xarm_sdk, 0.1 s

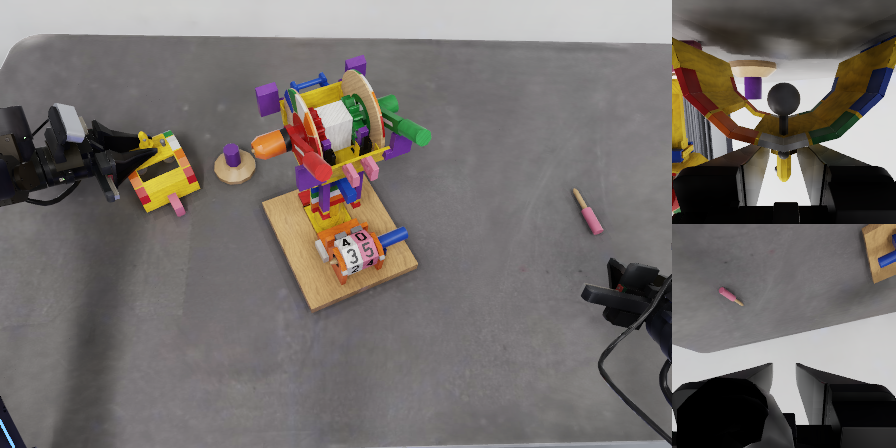R 234 -312 232, 82 0 -57, 13 97 18, 20. L 506 280 83, 51 -82 -26, 85 53 1, 21. Camera 8 -2 700, 51 -2 -86, 0 -100 2
right.set_servo_cartesian([234.3, -311.6, 232.3, 162.2, 53.2, 158.1])
right.set_gripper_position(198)
left.set_servo_cartesian([506.4, 279.7, 82.6, 178.6, 74.9, 120.4])
left.set_gripper_position(205)

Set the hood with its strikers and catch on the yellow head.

right.set_servo_cartesian([234.4, -311.6, 232.2, 162.2, 53.3, 158.1])
right.set_gripper_position(206)
left.set_servo_cartesian([506.0, 280.5, 104.5, 180.1, 74.5, 122.2])
left.set_gripper_position(0)
